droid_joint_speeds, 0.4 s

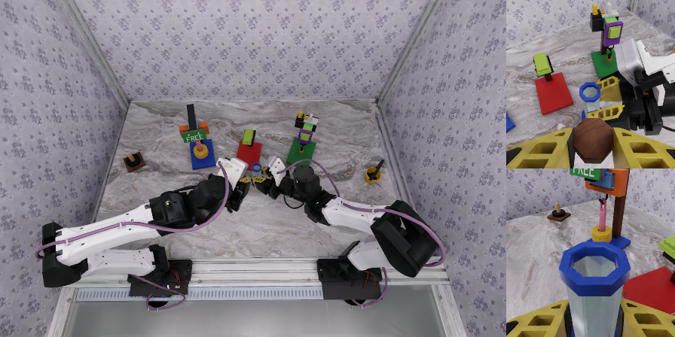R joints 40 78 27 36 -17 -5, 271 -12 164, 52 81 -25, 84 -54 0, 27. L joints -71 60 57 -29 -31 -18, 199 35 275, 74 -48 -46, -54 -84 0, 24. Camera -169 -1 957, 50 0 -86, 0 -100 -1

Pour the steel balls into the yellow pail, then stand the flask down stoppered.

[0.00, 0.00, 0.00, 0.00, 0.00, 0.00, 0.84, 0.08, 0.03, -0.01, 0.09, 0.06, 0.06, 0.86]
